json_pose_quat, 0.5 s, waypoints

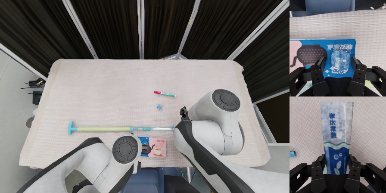R 402 -210 126, -2 -2 -100, -78 -63 2, 45. L 269 52 66, 1 1 -100, -1 100 1, 54. Camera 281 -1 749, 37 3 -93, 8 -100 0
{"right": {"position": [0.402, -0.210, 0.126], "rotation": [0.011, 0.903, -0.429, -0.004], "gripper": 0.045}, "left": {"position": [0.269, 0.052, 0.066], "rotation": [0.004, -0.005, 1.000, 0.006], "gripper": 0.054}}

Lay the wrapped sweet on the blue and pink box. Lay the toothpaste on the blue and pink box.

{"right": {"position": [0.351, -0.163, 0.130], "rotation": [0.003, 0.974, -0.226, -0.001], "gripper": 0.006}, "left": {"position": [0.271, 0.052, 0.108], "rotation": [0.000, -0.006, 1.000, 0.000], "gripper": 0.055}}
